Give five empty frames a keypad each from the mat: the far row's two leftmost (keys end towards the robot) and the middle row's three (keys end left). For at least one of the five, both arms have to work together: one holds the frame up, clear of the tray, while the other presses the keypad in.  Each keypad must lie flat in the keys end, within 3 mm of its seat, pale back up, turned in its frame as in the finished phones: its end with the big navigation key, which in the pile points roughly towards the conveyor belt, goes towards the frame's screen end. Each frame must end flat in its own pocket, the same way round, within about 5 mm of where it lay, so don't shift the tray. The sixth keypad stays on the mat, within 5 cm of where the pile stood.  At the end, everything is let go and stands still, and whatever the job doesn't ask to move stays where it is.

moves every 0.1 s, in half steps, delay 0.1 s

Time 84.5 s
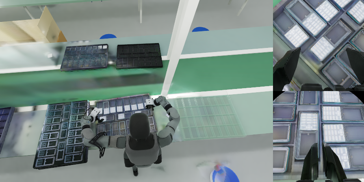C560 R510784364430571490487501599007e559735327 L414775341534582545579501439080e421715287

hold
hold
hold
hold
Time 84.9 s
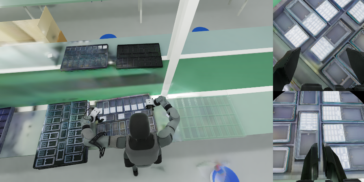C560 R510784364430571490487501599007e559735327 L414775341534582545579501439080e421715287

done
